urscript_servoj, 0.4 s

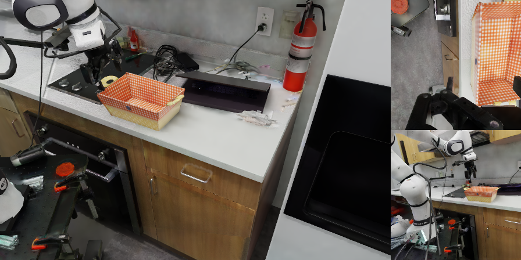R joints 14 -32 17 -150 19 129 50, 349 245 401, 11 21 -97, 51 82 24, 88. Camera 555 -570 836, 5 78 -62, 100 -7 0
servoj([0.2462, -0.5624, 0.2984, -2.6120, 0.3340, 2.2567, 0.8748])
rq_move(2)

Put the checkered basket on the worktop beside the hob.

halt
